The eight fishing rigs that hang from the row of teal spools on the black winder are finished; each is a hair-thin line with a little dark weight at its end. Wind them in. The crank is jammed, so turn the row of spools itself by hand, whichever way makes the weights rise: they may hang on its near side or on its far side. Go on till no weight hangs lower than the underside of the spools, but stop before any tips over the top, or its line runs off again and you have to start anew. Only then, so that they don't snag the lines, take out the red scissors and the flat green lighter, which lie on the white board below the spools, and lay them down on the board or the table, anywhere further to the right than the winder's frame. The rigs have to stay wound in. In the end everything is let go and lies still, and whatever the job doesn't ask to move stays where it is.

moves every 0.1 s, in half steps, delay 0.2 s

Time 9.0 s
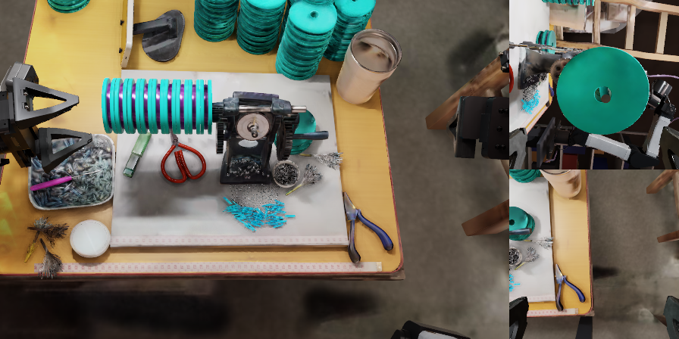C567 R586639323501589545600500498090 L458669334597500524498400509090

L505494495506506502500
L505494495504506501500
L505494495504506501500
L505492495506506502500
L505492495506506500500
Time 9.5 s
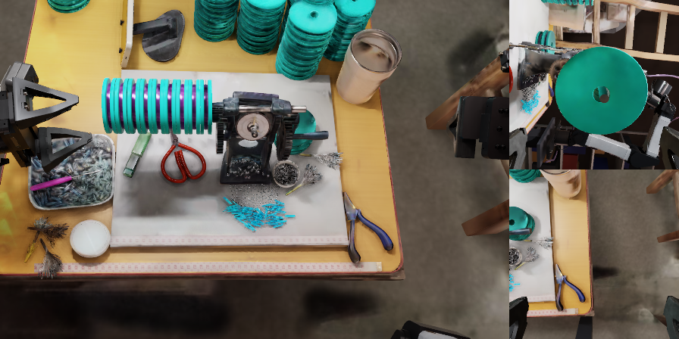C567 R586639323501589545600500498090 L458669334597500524498400509090

L505490497506506500500
L505490497506506500500
L505494495506506502500
L505496495504506501500
L505496495504506501500
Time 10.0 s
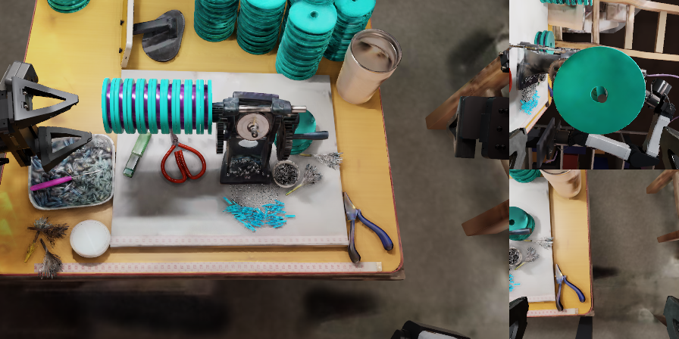C567 R586639323501589545600500498090 L458668334597500524498400508090

L505492495506506502500
L505492497506506502500
L505492495506506500500
L505488495506506500500
L505488497508506500500
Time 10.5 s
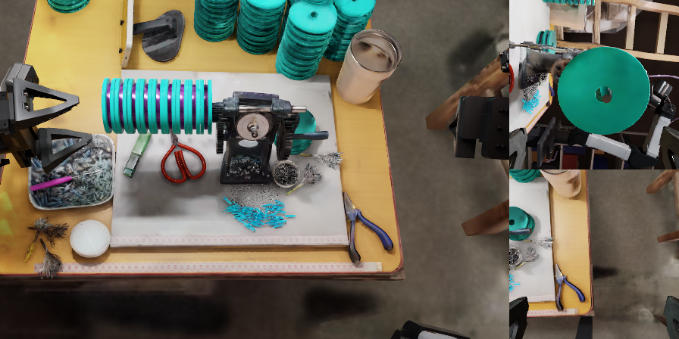C567 R586639323501589545600500498090 L458669334597500524498400509090

L505492497506506502500
L505494495504506501500
L505494495504506501500
L505490495506506500500
L505490497506506500500
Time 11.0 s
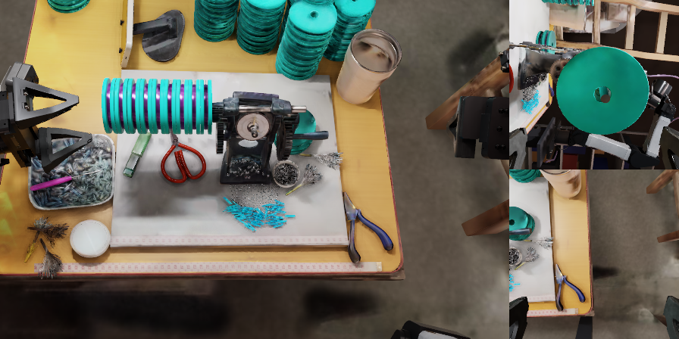C567 R586639323501589545600500498090 L458669334597500524498400509090

L505490495506506500500
L505492495506506502500
L505494495504506501500
L505494495504506501500
L505492495506506500500
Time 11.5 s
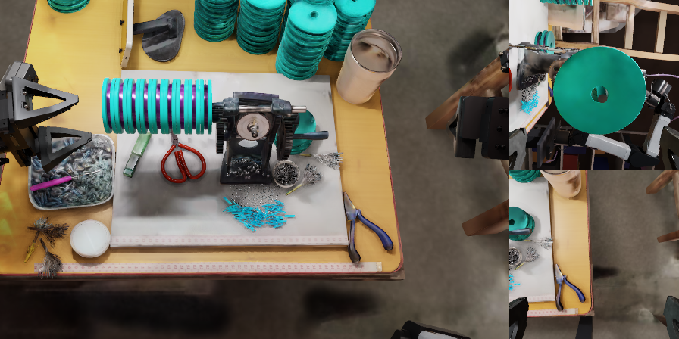C567 R586639323501589545600500498090 L458669334597500524498400509090

L505492495506506500500
L505492495506506500500
L505494495504506501500
L505498495504506501500
L505498495504506501500
